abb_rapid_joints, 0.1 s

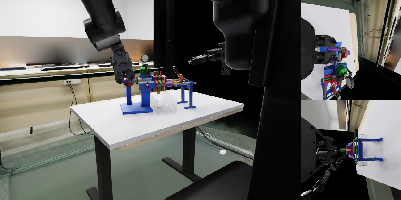R joints 71 -92 -32 -137 128 15 -8, 314 -73 236, 37 89 -27, -92 39 0, 7. L joints -16 99 -44 -130 98 10 6, 410 263 161, 60 -44 -67, -37 -89 26, 15. Camera -407 690 313, 79 -55 -26, -57 -82 0
T_ROB_R: MoveAbsJ [71.2,-92.4,-31.7,-136.5,127.8,14.9,-7.7], vmax, fine, tool0;
T_ROB_R: g_MoveTo 7.1;
T_ROB_L: MoveAbsJ [-16.5,99.3,-43.5,-129.8,98.4,9.7,6.2], vmax, fine, tool0;
T_ROB_L: g_MoveTo 14.7;

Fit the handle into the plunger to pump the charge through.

T_ROB_R: g_MoveTo 6.5;
T_ROB_L: g_MoveTo 9.0;
